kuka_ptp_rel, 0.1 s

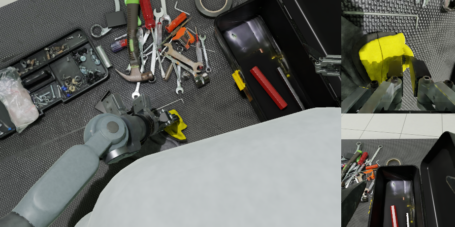R joints -127 65 69 135 34 -26 -23, 293 -342 375, 77 19 -60, 23 -97 0, 101. L joints 56 -59 30 -85 -102 25 -24, 252 -29 28, 9 -58 -81, 19 -79 58, 9. Camera 98 32 1186, 15 -4 -99, -27 -96 0

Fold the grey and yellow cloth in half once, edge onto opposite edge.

L: PTP_REL {A1 0.79, A2 2.61, A3 -0.81, A4 -2.59, A5 -0.89, A6 0.48, A7 1.60}
L: GRIP(0.0)
